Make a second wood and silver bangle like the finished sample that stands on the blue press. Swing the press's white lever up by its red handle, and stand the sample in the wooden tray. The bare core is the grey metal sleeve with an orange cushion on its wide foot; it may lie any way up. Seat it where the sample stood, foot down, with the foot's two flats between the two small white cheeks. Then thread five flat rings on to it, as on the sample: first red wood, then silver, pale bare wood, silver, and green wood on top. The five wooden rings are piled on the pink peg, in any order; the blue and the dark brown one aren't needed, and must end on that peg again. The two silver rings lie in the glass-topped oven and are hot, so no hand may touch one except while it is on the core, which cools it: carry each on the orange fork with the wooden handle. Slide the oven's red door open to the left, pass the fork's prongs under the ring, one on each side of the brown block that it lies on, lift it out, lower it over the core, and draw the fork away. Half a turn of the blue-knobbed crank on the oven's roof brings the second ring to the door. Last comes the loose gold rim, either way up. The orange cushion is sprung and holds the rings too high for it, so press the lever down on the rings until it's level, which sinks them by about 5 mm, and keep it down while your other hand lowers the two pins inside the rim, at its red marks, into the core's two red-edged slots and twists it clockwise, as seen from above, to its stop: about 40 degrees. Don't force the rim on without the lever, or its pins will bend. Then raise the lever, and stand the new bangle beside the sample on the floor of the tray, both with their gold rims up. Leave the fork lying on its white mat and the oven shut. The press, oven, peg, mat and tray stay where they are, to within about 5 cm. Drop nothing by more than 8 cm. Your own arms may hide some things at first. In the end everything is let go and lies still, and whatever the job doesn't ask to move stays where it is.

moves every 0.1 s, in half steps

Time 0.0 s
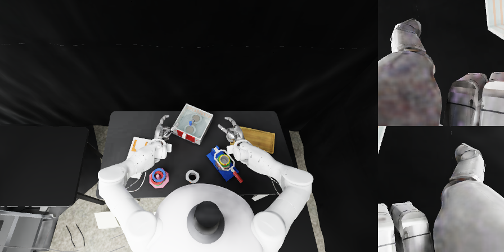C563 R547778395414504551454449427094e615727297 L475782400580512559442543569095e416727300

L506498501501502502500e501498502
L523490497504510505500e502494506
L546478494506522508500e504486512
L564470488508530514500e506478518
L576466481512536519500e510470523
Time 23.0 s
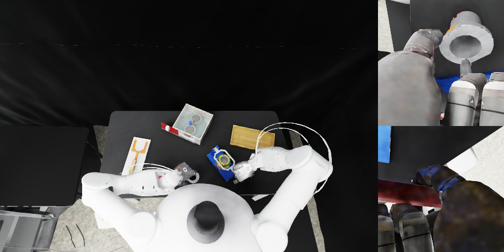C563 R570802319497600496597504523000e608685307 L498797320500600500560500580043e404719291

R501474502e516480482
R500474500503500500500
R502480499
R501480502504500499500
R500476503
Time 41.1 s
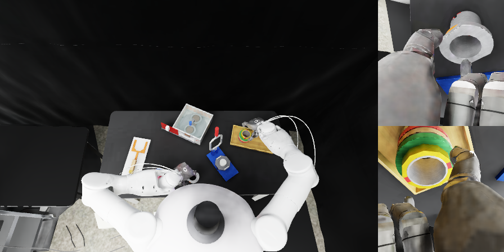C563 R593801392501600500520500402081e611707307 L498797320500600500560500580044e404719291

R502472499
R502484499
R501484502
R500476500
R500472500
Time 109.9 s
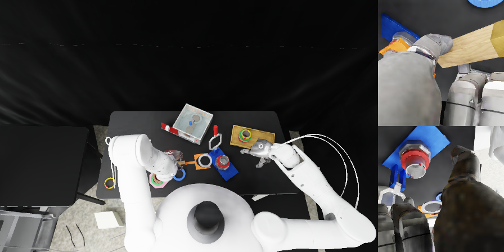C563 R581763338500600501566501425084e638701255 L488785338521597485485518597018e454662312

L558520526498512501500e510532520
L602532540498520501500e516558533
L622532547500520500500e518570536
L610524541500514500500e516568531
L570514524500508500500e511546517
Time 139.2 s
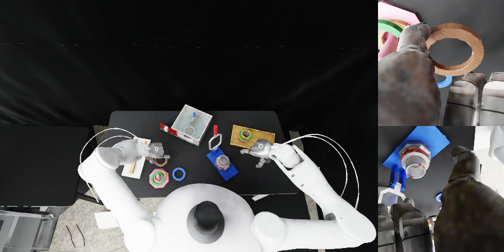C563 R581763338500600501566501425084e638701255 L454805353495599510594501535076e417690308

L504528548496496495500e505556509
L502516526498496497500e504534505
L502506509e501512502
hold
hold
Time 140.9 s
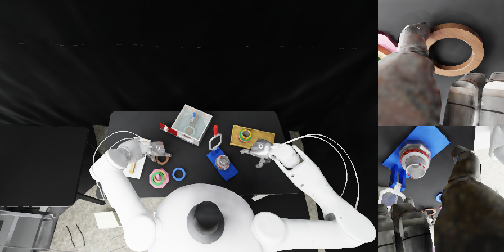C563 R581763338500600501566501425084e638701255 L454817358496600508593501537076e421704311

L502510499e511502507
L500506500500500500507
L500502500500500500507
hold
hold
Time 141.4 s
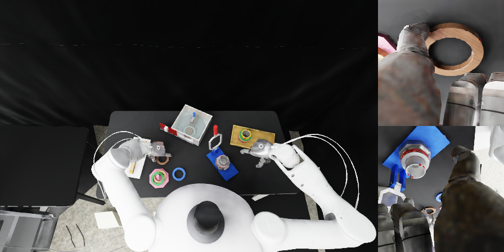C563 R581763338500600501566501425084e638701255 L455818358496600508593500537078e422704312

hold
hold
L500500500500500500508
L500500500500500500508
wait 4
L500488500
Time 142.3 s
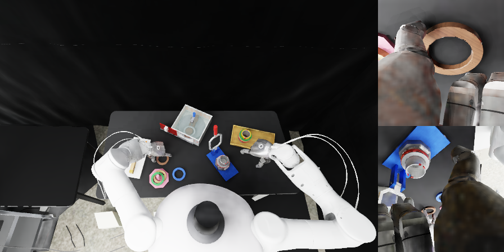C563 R581763338500600501566501425084e638701255 L455817358496600508593500537084e422704312

L500476500
L497470502
L498472501
L498472501
L497484500
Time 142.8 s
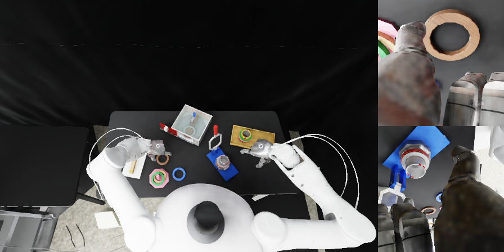C563 R581763338500600501566501425084e638701255 L455811358496600509593500537084e420698310

L498496501
hold
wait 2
L497500492e499494498
L488498471502502503500e495480496
L478492446504506505500e491460492
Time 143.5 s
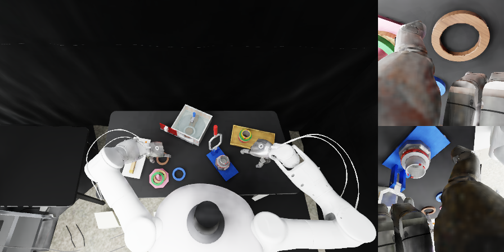C563 R581763338500600501566501425084e638701255 L453810353495599509593502536084e419694309

L472486425504506505500e489450486
L471480411e488444481
L475474406502498499500e488444479
L482470412501494494500e489450476
L490472429501494494500e491460479
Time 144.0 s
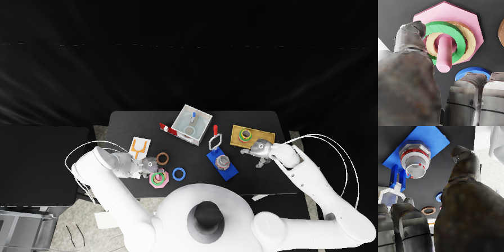C563 R581763338500600501566501425084e638701255 L447804329495599510593501536084e416681305

L495482458500496497500e495476486
L499492486e498492494
hold
hold
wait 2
L506510501
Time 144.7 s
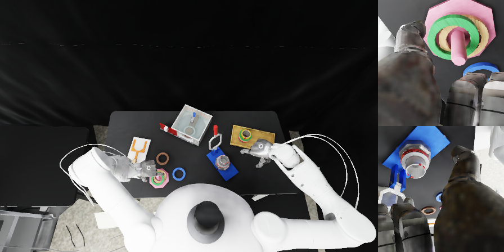C563 R581763338500600501566501425084e638701255 L447803325496599510593500537084e416679303

L511522501
L511526501
L510526500
L510524500
L507524499
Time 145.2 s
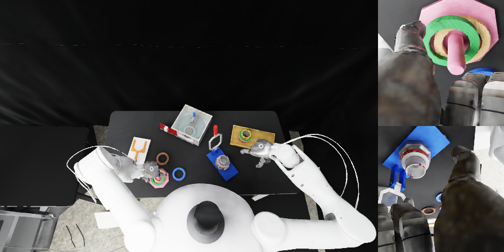C563 R581763338500600501566501425084e638701255 L449810326496599511593500537084e417685306

L504526499
L502526499
L502518499
L502512499
L500506500500500500493
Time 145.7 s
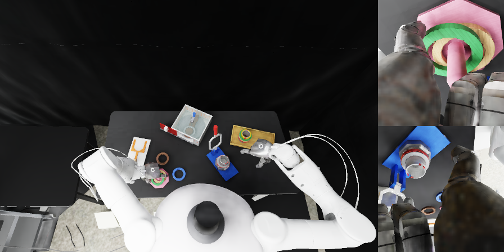C563 R581763338500600501566501425084e638701255 L450814326496599510593500538083e417689308

L500500500499500498493
hold
hold
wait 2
L500500500500500500492
L500500500500500500492
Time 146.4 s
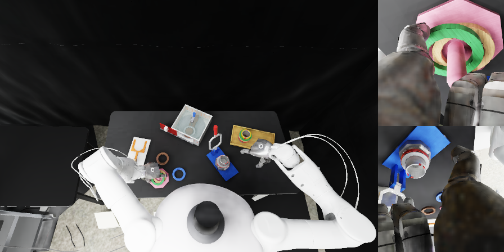C563 R581763338500600501566501425084e638701255 L450814326496599510593499537077e417689308

hold
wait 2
L500488500
L500476500
L501474502
L501474502
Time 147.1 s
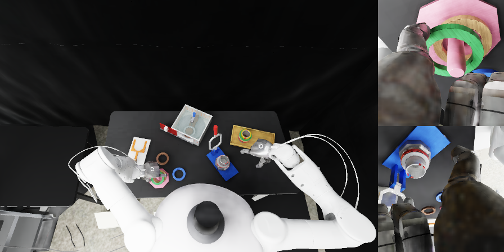C563 R581763338500600501566501425084e638701255 L450810326497599510593499537076e417685306

L498472501e488476484
L498478501e489482486
L498480501
L500476500
L500472500
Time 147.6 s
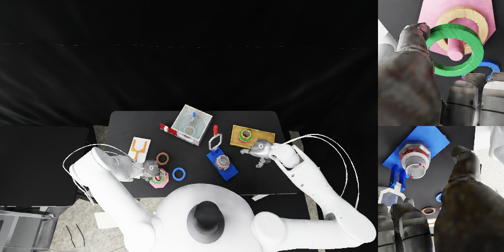C563 R581763338500600501566501425084e638701255 L450803326497599510593499537076e415680303

L498472501
L498472501
L500480500
L501492502
hold
